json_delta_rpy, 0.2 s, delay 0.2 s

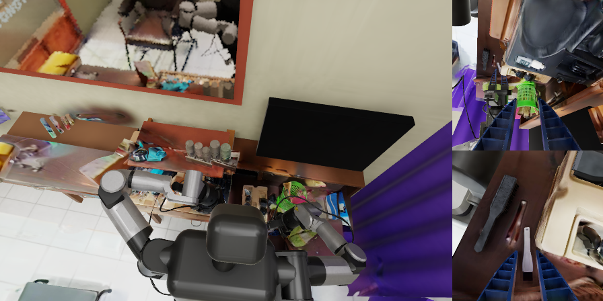R 235 -236 16, -17 44 -88, 94 35 0, 26. L 288 16 267, 17 -44 -88, 93 38 0, 30. Camera -85 1 1368, 50 3 -86, 9 -100 2

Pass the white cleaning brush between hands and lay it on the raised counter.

{"right": {"position": {"x": -0.1, "y": 0.0, "z": 0.3}, "rotation": {"roll": 0.0, "pitch": -0.3, "yaw": 0.4}, "grip": 0.00}}
